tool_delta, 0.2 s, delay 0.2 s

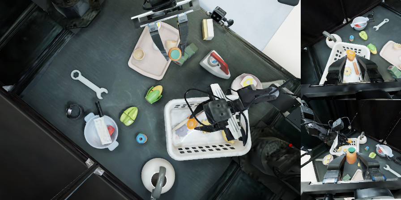R 60 462 151, 27 39 -88, -96 17 -22, 29. L 135 579 -18, -67 67 -32, -34 12 93, 26. Camera 757, 0 100 8, 100 0 0

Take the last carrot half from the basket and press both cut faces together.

R500500500500500500471 L533614470455541488474
